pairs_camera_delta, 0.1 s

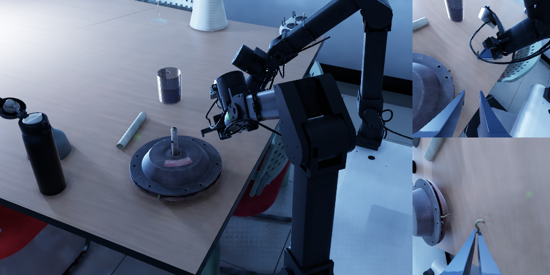R 69 -45 1214, -52 78 33, 55 1 84, 3. L 69 -28 1062, -3 11 99, 95 -30 7, 26. Camera 734, 0 -80 -60

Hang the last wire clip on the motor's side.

R: position x=+10 y=-7 z=-17 rotation rx=+11.9 ry=-28.0 rz=+4.3 grip=-3 | L: position x=+20 y=-27 z=+38 rotation rx=+11.7 ry=-5.8 rz=-11.7 grip=-4
